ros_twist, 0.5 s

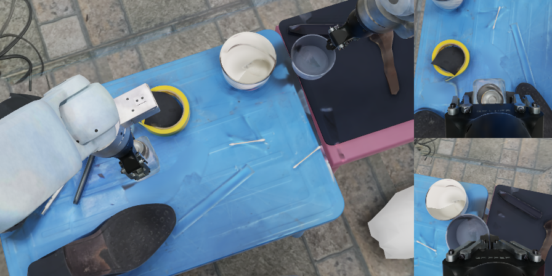R 462 -367 142, 22 12 -97, 9 -99 -11, 3. L 437 24 122, 0 -18 -98, -100 1 0, 54. Camera 123 54 1196, 26 -13 -96, -46 -89 0

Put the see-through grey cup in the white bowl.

right_twist: {linear: {x: 0.084, y: 0.087, z: 0.003}, angular: {x: -0.08, y: -0.03, z: 0.45}}
right_gripper: {position: 0.000}
left_twist: {linear: {x: 0.000, y: 0.000, z: 0.000}, angular: {x: 0.00, y: 0.00, z: 0.00}}
left_gripper: {position: 0.013}
